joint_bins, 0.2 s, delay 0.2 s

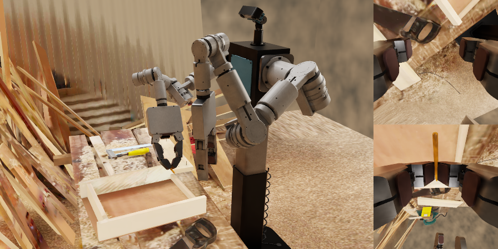R joints 159 -105 41 53 -118 81 144, 488 161 147, 4 56 -82, -100 5 -1, 16. L joints -149 -73 112 -106 -70 149 -22, 437 441 266, -9 -2 -100, -66 -75 7, 102. Camera 948 1614 908, -32 -88 -34, -94 34 0

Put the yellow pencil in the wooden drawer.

127 129 129 127 129 127 127 40 128 128 128 128 128 128 128 255
